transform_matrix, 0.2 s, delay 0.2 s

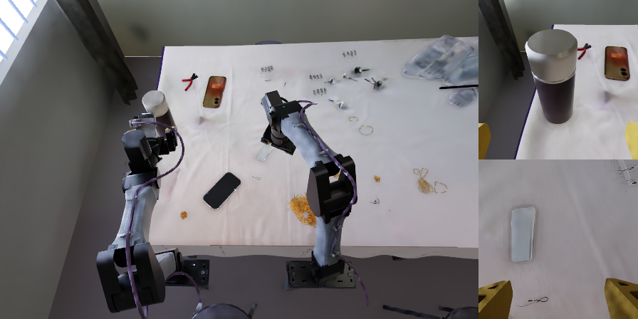R 410 -108 122, 19 -9 -98, -45 -89 0, 63. L 396 303 231, 92 13 -36, 13 -99 -3, 92. Camera -82 14 950, 46 2 -89, 1 -100 -1
right matrix: 0.874 -0.448 0.189 0.410 -0.439 -0.894 -0.091 -0.108 0.209 -0.003 -0.978 0.122; gripper: 0.063
left matrix: 0.363 0.128 0.923 0.396 0.016 -0.991 0.131 0.303 0.932 -0.032 -0.362 0.231; gripper: 0.092

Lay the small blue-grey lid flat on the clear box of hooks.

right matrix: 0.817 -0.559 0.140 0.440 -0.550 -0.829 -0.103 -0.072 0.174 0.008 -0.985 0.085; gripper: 0.062
left matrix: 0.647 0.055 0.760 0.344 0.034 -0.999 0.043 0.287 0.761 -0.002 -0.648 0.243; gripper: 0.093
